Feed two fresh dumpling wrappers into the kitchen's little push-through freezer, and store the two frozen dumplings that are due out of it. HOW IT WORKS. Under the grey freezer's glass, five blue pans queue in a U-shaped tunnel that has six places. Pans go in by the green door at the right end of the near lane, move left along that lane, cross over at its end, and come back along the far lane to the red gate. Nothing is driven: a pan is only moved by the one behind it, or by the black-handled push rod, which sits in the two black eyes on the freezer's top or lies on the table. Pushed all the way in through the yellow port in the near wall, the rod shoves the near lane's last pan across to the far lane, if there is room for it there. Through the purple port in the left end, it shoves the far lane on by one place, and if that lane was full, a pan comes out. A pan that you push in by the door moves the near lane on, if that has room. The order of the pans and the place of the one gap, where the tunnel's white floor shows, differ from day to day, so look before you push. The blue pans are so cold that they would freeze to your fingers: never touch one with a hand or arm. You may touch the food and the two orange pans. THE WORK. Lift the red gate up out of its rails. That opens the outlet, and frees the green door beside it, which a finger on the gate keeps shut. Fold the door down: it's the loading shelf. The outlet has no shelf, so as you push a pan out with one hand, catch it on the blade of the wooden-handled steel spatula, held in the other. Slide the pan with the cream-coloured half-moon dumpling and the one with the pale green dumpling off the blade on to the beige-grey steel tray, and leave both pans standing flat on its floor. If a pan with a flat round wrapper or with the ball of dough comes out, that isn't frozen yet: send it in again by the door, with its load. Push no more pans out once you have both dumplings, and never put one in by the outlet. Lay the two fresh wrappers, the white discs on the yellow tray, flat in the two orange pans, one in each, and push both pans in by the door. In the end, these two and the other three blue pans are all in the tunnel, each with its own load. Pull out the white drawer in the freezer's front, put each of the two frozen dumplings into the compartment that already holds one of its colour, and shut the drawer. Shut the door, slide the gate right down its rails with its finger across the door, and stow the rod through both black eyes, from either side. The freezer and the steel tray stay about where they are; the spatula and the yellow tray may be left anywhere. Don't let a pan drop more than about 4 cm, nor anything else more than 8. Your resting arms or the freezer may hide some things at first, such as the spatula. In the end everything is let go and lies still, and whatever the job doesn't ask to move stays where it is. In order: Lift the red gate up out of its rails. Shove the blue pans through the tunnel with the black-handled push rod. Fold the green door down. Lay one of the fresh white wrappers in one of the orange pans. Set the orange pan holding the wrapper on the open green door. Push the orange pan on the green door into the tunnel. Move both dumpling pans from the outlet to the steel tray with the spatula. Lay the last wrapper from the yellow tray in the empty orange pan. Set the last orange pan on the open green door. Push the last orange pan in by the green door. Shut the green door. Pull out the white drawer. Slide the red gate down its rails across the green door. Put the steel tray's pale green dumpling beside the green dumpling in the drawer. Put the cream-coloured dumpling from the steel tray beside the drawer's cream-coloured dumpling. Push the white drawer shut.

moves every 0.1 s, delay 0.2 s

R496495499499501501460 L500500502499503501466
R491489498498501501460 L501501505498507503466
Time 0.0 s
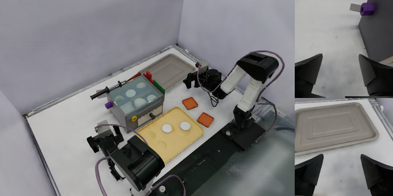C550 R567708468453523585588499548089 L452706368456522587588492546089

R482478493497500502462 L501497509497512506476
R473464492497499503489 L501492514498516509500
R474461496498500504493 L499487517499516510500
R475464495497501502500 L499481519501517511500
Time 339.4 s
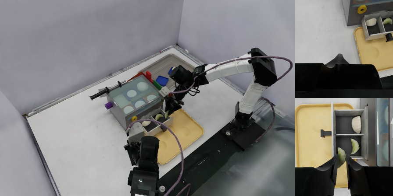C550 R528701394438566457443500582019 L489687341462550578590499544000

R482505500502505500500
R486506503501505500500
R487506504501505500500
R487505503501505500500
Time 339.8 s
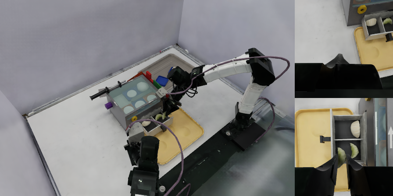C550 R524701392438566458443500582019 L489687341462550578590499544000

R488505503502505500500
R492505503502503500500
R497506505501502499500
R498507507
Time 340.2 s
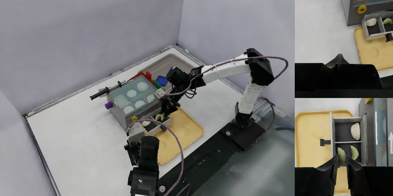C550 R523701391438566458444500583019 L489687341462550578590499544000

R498506507
R498506506
R498507505
R498507505
R498507505
R498506506
R498507506
R498506505
R498506505
R498506505
R498506505
R498506505
R498506505
R498505505
R498502504
R498500504
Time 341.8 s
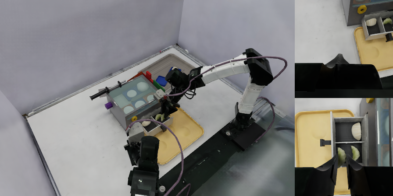C550 R523702390439567458444501583019 L489687341462550578590499544000

R498499503
R498499503
R498499503
R498499503
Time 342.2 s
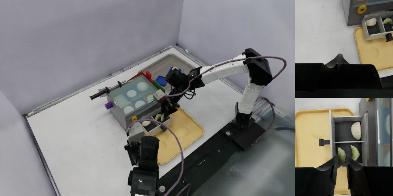C550 R523702391439567458444501583019 L489687341462550578590499544000

R498499502
R498499502
R499499502
R499499502
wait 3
R499508501
R498516501
R499516501
R503522500
R506523499
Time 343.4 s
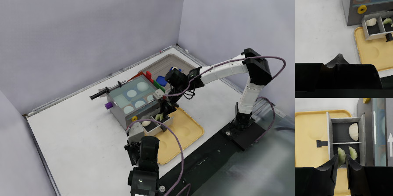C550 R521703392437566459445499583019 L489687341462550578590499544000

R507524499
R507523499
R507518499
R506516499
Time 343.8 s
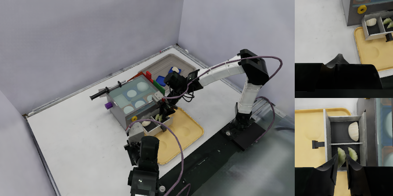C550 R521707392437566459445499583019 L489687341462550578590499544000

R506516498
R507518498
R509514498
R509509498
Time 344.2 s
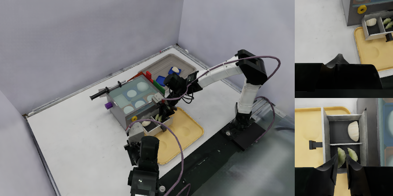C550 R520709392436565459445498583019 L489687341462550578590499544000

R509506498
R509506498
R509506498
R509506498
R509506498
R508505498
R505503498
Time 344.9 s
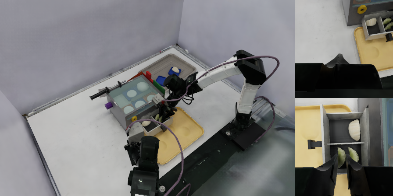C550 R521711392437566459445499583019 L489687341462550578590499544000

R502500499
R502499499
R502499499
R502499499
R502499499
R502499499
R502499499
R502499499
R502499499
R502499499
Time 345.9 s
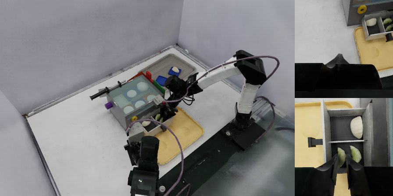C550 R522712392438567459445499583019 L489687341462550578590499544000

R501499499
hold
hold
R501500499500500500514
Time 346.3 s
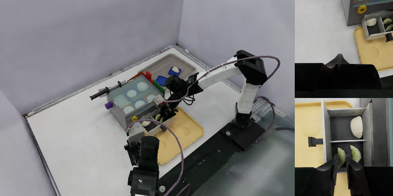C550 R522712392437567460445499584019 L489687341462550578590499544000

R501500498500500500514
R501500498499500500512
R503502496
R503503495
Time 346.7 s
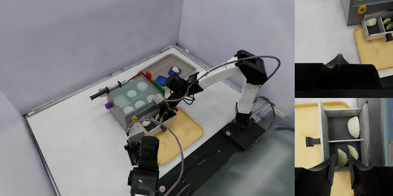C550 R522711393436566461446497584031 L489687341462550578590499544000

R503503495
R503503495
R503494495
R504485495498499498500
R504467495
R503450496
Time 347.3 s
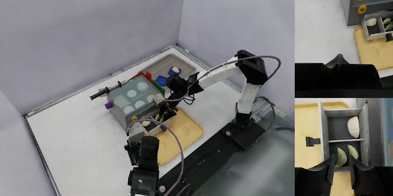C550 R522711393436566461446497584032 L489687341462550578590499544000

R497436499502505499540
R493429502505510499540
R493432505509517498540
R494437508511521497519
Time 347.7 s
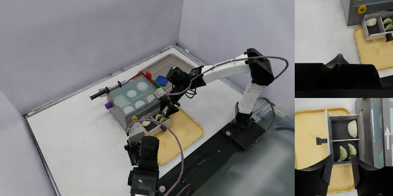C550 R523698393436567462448498585056 L489687341462550578590499544000

R495446513513525495514
R495451518513527494505
R496449521514528494500
R497447523515528495500
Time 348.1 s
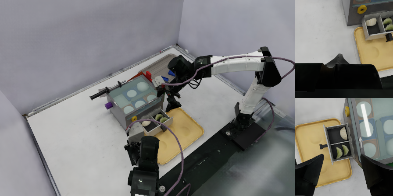C550 R520679393431570480462489592088 L489687341462550578590499544000

R499448525515529495500
R503451526516529494500
R511451530516529494500
R516449533516529494500
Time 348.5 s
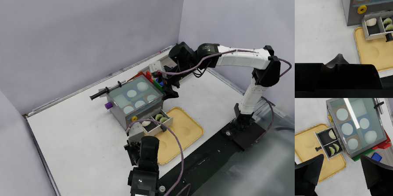C550 R517659397429570504483477596088 L489687341462550578590499544000

R531455543514529493500
R542460551512528493500
R548480551507520494500
R547493550503512496500
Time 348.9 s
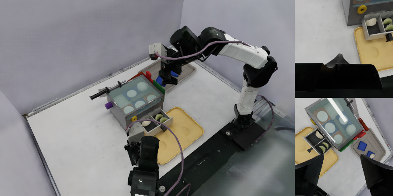C550 R520641405433568529506466594088 L489687341462550578590499544000

R538501539501505499500
R532505531500499501500
R523506526499496505500
R517511528498495506500
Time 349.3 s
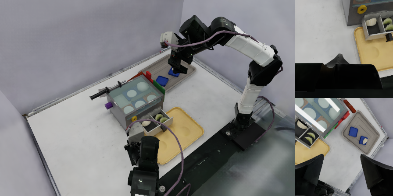C550 R535641420443572540519464592088 L489687341462550578590499544000

R506507522499496506500
R501508522499494507500
R500511522499493508500
R505518527498493507500
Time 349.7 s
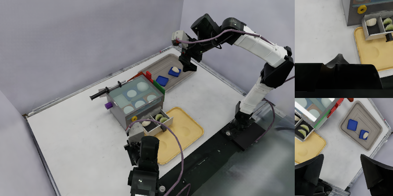C550 R545646428443574537520469593088 L489687341462550578590499544000

R503509524500495507500
R498508523501494508500
R497511524501493509500
R501520529500494509500
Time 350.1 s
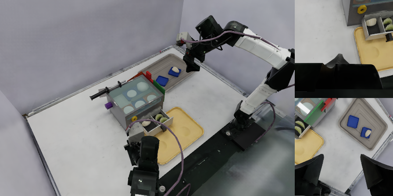C550 R551653434442574532521475595088 L489687341462550578590499544000

R500513526501495508500
R495511526502494508500
R493512527502494509500
R496519532501495509500
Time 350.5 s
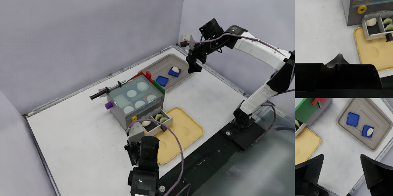C550 R555661441439574529522481596088 L489687341462550578590499544000

R498517529501496508500
R494517529502496508500
R491519531502495509500
R492527536501496509500
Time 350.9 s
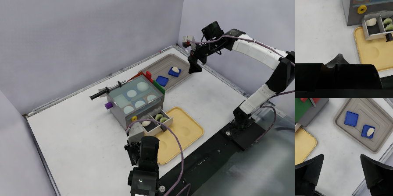C550 R558668448436572527523485596088 L489687341462550578590499544000

R493524533501497507500
R491523533501499509500
R489521534501500511500
R490525539500502512500
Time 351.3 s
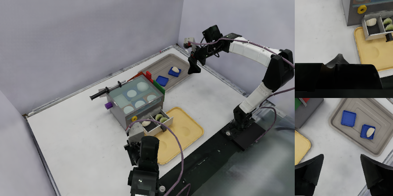C550 R559677456432569525525490596088 L489687341462550578590499544000

R491520533501502510500
R488519534502502511500
R486517535503503512500
R486521542503504513500
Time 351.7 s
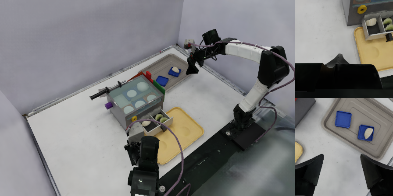C550 R560685464429565526530494595088 L489687341462550578590499544000

R490518535502504510500
R488517535503505511500
R484514537505505513500
R483517544506507515500
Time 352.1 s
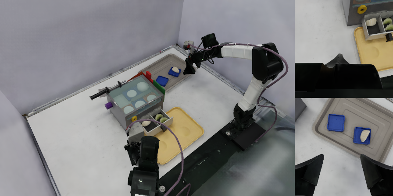C550 R558693472426560530535497594088 L489687341462550578590499544000

R487515536504506511500
R487514538505508511500
R485509541508510512500
R485511546509512512500
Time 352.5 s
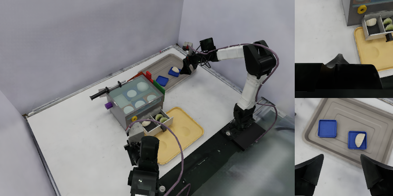C550 R556700481423554535542500591088 L489687341462550578590499544000

R489513539507511509500
R489507536507510509500
R488498533508509509500
R487496532509508509500
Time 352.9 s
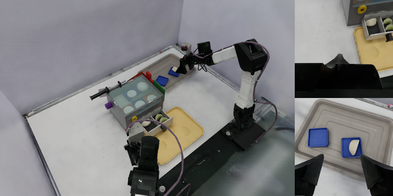C550 R552705489423546543549501587088 L489687341462550578590499544000

R487497530508507508500
R489495527507506506500
R490493525507505506500
R490491524507504506500
